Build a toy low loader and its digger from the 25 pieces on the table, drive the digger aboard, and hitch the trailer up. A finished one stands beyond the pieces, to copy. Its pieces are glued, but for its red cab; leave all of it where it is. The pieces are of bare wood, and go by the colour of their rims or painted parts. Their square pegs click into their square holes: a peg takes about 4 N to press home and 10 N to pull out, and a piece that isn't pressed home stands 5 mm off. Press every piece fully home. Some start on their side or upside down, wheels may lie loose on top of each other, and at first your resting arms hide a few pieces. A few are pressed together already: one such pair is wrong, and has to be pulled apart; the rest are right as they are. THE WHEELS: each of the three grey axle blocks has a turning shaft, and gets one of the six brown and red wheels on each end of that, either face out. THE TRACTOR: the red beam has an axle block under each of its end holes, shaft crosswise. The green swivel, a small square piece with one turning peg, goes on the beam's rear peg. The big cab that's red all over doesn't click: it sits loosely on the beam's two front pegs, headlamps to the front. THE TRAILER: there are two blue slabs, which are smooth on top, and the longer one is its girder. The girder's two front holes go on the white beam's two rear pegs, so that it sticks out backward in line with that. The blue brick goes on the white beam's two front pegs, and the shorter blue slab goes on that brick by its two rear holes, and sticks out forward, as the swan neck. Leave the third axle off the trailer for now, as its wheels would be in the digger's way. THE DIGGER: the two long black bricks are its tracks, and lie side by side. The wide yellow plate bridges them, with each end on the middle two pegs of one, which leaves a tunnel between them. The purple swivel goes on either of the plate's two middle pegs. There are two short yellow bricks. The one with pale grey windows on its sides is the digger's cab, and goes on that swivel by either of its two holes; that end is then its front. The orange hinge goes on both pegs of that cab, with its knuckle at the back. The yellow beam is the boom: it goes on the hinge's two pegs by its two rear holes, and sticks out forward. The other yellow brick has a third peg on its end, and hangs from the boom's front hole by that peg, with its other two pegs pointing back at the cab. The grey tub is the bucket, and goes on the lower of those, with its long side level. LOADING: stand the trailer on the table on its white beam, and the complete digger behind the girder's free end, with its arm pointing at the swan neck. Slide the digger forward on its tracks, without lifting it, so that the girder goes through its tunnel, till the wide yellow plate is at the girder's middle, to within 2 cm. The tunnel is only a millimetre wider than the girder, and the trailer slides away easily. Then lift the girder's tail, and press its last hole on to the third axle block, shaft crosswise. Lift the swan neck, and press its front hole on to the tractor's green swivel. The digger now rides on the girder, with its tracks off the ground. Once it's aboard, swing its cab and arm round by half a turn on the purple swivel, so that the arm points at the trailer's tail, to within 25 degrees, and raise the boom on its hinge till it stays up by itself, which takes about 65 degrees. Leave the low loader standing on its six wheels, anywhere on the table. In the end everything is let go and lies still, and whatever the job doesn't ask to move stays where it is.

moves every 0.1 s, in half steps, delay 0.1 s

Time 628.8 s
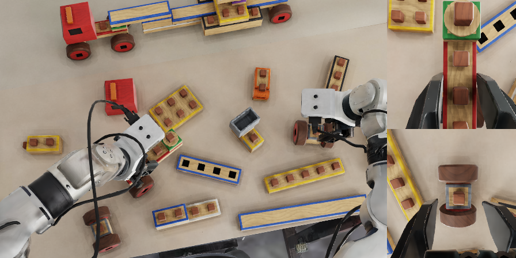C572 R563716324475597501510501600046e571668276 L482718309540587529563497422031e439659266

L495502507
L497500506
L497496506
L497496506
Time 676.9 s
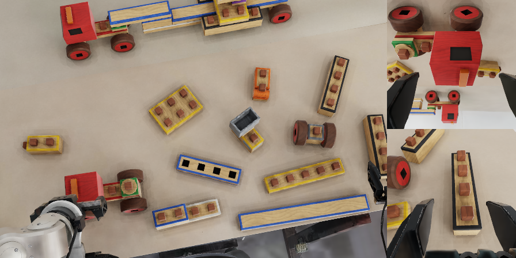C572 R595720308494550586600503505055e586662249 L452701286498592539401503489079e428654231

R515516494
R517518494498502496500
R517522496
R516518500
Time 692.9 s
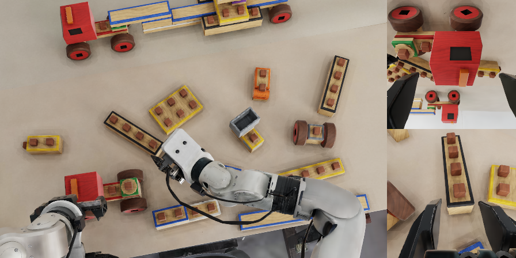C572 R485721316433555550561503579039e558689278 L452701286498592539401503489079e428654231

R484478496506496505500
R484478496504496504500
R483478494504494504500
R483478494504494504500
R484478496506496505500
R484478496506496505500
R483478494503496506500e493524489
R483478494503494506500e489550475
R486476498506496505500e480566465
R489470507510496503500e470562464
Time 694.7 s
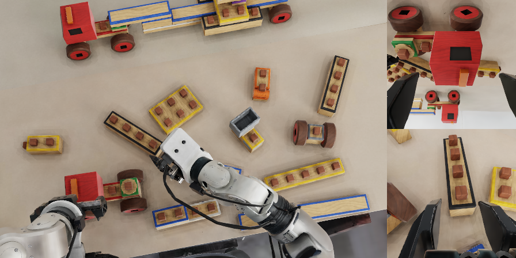C572 R485721316433555549561503579038e551704268 L452701286498592539401503489079e428654231

R487482494506496505500
R487482494506498505500
R487480494506498505500
R487480494506496505500
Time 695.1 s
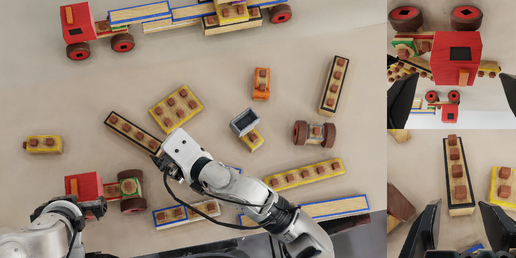C572 R485721316433555549561503579038e551704268 L452701286498592539401503489079e428654231

R487480494506496505500
R485480494504496504500
R485480494504496504500
R481452490504490502517 L488488501500492500500
R478422485504484500517 L474478501500484500500
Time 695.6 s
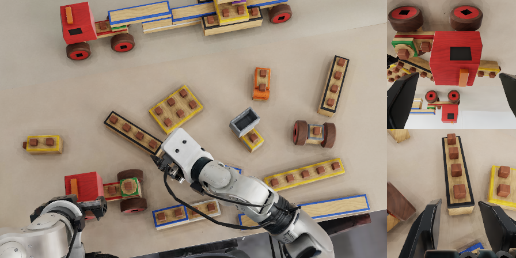C572 R485720316433556549561503579045e550703269 L451701286497592539401502488079e428654231

R474408479504482500510 L470472501500480498500
R471422469502474498500 L460482501500474498500
R466436460501464494500 L447490504500466498500
R463454456499458492500 L437496505500462498500
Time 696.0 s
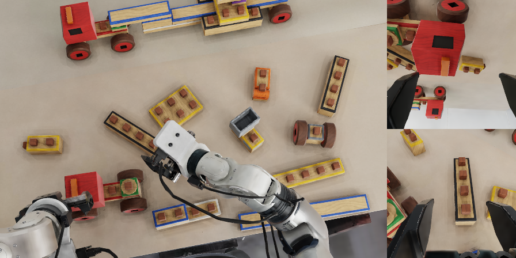C572 R481707313429557540550501587055e548698275 L443697286491592539404502473079e428655229

R465470454499458490500 L435498505500460498500
R467488454497458490500 L435502505500458498500
R465492454499456490500 L433506504500458500500
R463494458499458490500 L431516504500458500500
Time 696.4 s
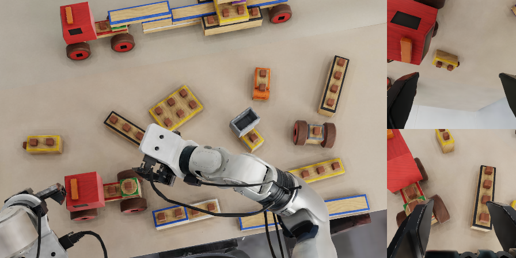C572 R477705306426564520527501596055e547690281 L432698286483592535413503450079e428655228

R463494458501458490500 L429524502500458500500
R470498464501464490500 L441538503502464500500
R473500469503470494500 L455544505502472500500
R478500477502476496500 L465542504502480500500
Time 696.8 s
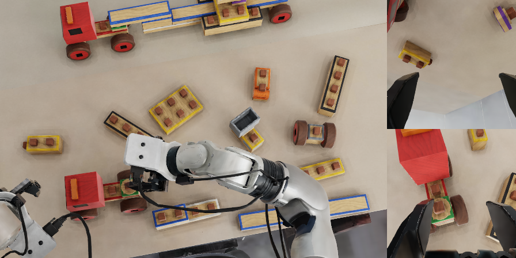C572 R472706301428569504507502600055e545685284 L422704286475592529426502432079e428655228

R480496480504480498500 L473534505502484500500
R481490486504484500500 L481522504502490500500
R480494484504484500500 L490510503
R480498484504484500500 L496502502
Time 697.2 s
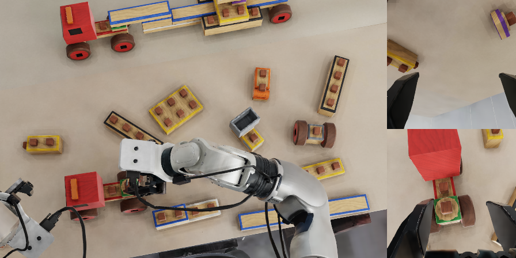C572 R471708299429571497499503600055e544683284 L418709286473592528431502427079e428655229

R480500482504484500500
R480498484506484501500
R480496484506484501500
R482496484504484500500
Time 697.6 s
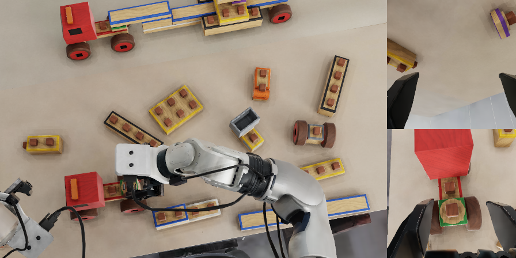C572 R469710297431572492493504600055e542683285 L418709286473592528431502427079e428655229

R482498484504484500500
R483492488504488502500
R485488490506492503500
R487484492506494505500
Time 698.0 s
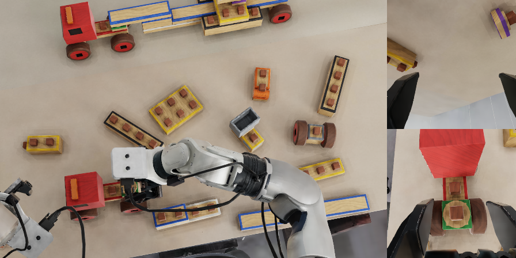C572 R469712296432573489488505599055e541682285 L418709286473592528431502427079e428655229

R487484492506494505500
R487484492506494505500
R487484492506494503500
R487484492506496503500
R487484492504496504500
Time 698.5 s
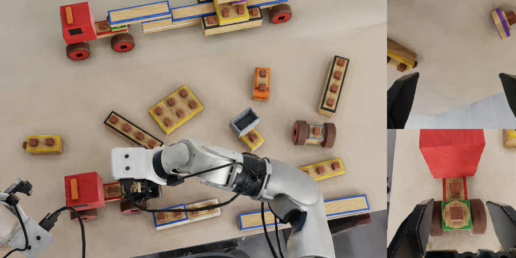C572 R469712296432573489488504599055e541682285 L418709286473592528431502427079e428655229

R489486493504496504500
R487484492504494504500
R487484492504494504500
R489484493504496504500
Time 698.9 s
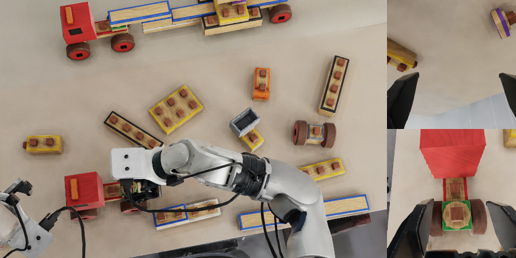C572 R469712296433573489488504599055e541682285 L418709286473592528431502427079e428655229

R487484492506494505500
R487484490506494505500
R479492488506494505500
R473498487506496505500
R471502487506496505500
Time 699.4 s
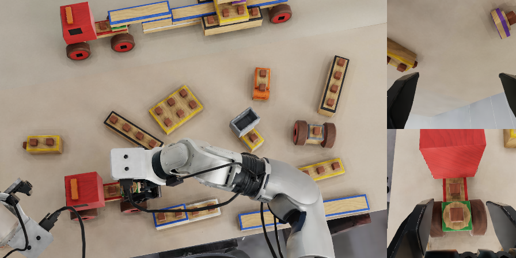C572 R467712295432573489487504599055e541683285 L418709286473592528431502427079e428655229

R479500492504496504500
R481498492504496504500
R479498490504496504500
R477498487504496504500
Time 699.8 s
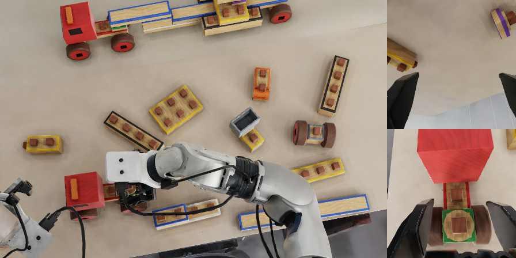C572 R465714295432573489488504599055e539684284 L418709286473592528431502427079e428655229

R477498489505496507500
R479498490506496505500
R481494490504494504500
R485492490504494504500
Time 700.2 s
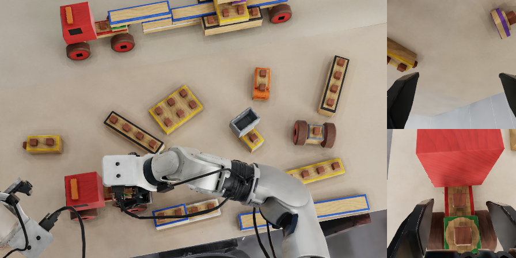C572 R464716294432572489488503599055e538685283 L418709286473592528431502427079e428655229

R487488490504494504500
R487486490504494504500
R487486490504496504500
R487486490504496504500
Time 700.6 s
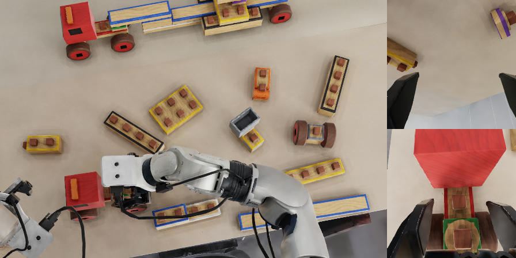C572 R464717295432572490488503599055e537685283 L418709286473592528431502427079e428655229

R487486490504496504500
R487486488504494504500
R487486488504494504500
R491486493504496504500
R491488495
R491488493
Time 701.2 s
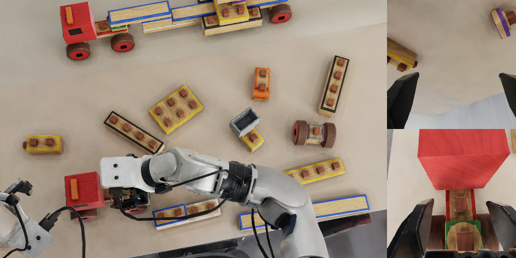C572 R463716294431572489487502599055e537685283 L418709286473592528431502427079e428655229

R493488495
R493488495
R493490495
R493490495
R493490495
R493490495
R493490495
R493490495
R494492495
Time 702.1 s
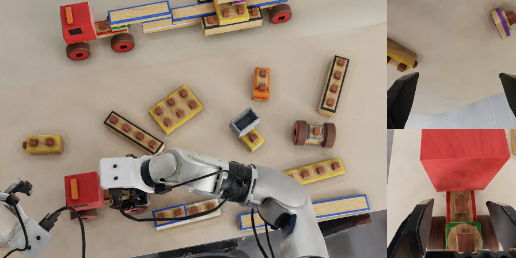C572 R463716294431571490487502599055e537685283 L418709286473592528431502427079e428655229

R496494498
R496496498
R498496500
R498496500
R498496498
R498496500
hold
